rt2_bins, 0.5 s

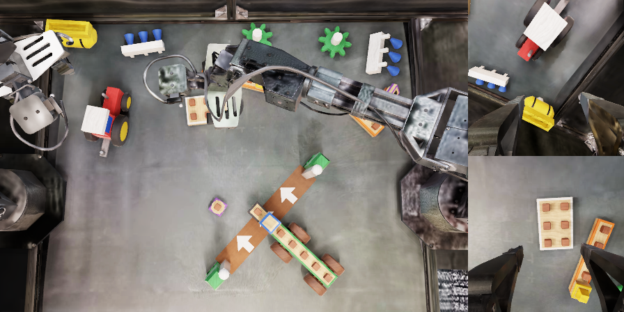R 197 38 114, -3 26 -96, 100 7 -1, 64. L 212 319 198, 4 -6 -100, -51 86 -7, 64. Camera -6 -8 861, 12 1 -99, 0 -100 -1

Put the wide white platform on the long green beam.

0 134 129 115 128 127 131 0 128 128 128 128 128 128 0
